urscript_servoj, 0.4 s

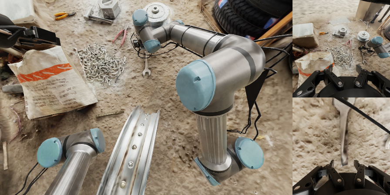R joints 116 -44 74 -131 -98 22, 674 21 23, 24 -3 -97, -5 100 -5, 74. L joints -76 -53 -112 -76 83 -168, 372 336 426, 50 -1 -87, 1 -100 1, 88. Camera 91 -7 734, 27 3 -96, 0 -100 -3
servoj([2.0265, -0.7619, 1.2841, -2.2947, -1.7119, 0.3895]) # right
rq_move(40) # right
servoj([-1.3304, -0.9335, -1.9552, -1.3211, 1.4461, -2.9401]) # left
rq_move(0) # left

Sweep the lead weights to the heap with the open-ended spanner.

servoj([1.9897, -0.9634, 1.3167, -2.1307, -1.7044, 0.3531]) # right
rq_move(1) # right
